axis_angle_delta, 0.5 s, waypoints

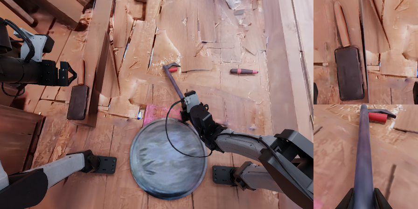R 305 -79 55, 79 36 -50, 44 -89 5, 20. L 275 354 311, 46 0 -89, -1 -100 0, 98. Camera 52 8 714, 33 6 -94, 8 -100 -3

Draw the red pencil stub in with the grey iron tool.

right position: -3.4 -3.7 -2.2; rotation: -0.43 0.22 -0.88 8.1; gripper: 1.3
left position: 0.0 0.0 0.0; rotation: 0.47 -0.82 -0.33 0.1
